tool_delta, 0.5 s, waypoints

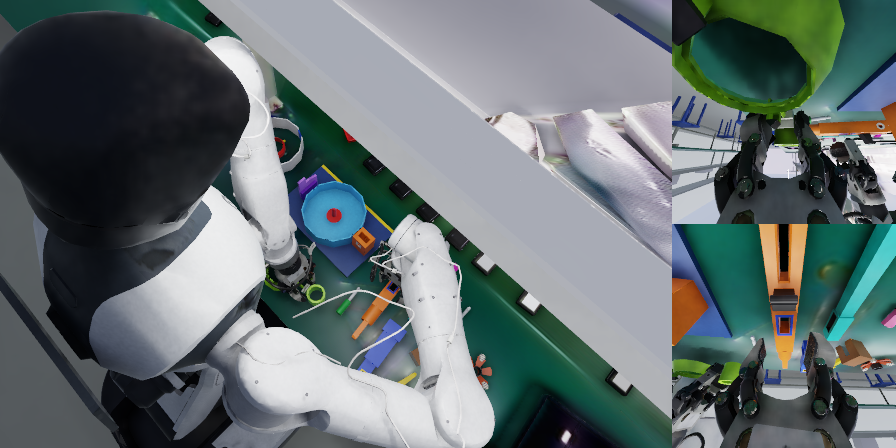R 139 1076 237, -8 99 -12, 78 -1 -63, 57. L -75 1088 237, 26 92 -28, 73 0 68, 28. Camera 1131, 0 94 35, 100 0 0

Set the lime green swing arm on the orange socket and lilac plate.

R500500500500500500499 L483533467500499500472
